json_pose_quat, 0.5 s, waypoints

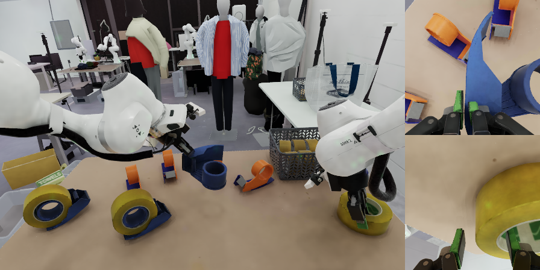R 370 -465 49, -22 -32 -92, 82 -57 0, 49. L 535 20 184, 40 -40 -83, -81 -58 -11, 4. Camera -93 -56 569, 89 5 -45, 2 -100 -7
{"right": {"position": [0.370, -0.465, 0.049], "rotation": [0.091, 0.867, 0.456, -0.175], "gripper": 0.049}, "left": {"position": [0.535, 0.020, 0.184], "rotation": [0.088, 0.842, -0.451, 0.282], "gripper": 0.004}}

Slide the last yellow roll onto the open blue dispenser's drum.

{"right": {"position": [0.371, -0.465, 0.052], "rotation": [0.092, 0.867, 0.457, -0.175], "gripper": 0.000}, "left": {"position": [0.535, 0.021, 0.184], "rotation": [0.088, 0.843, -0.450, 0.281], "gripper": 0.000}}
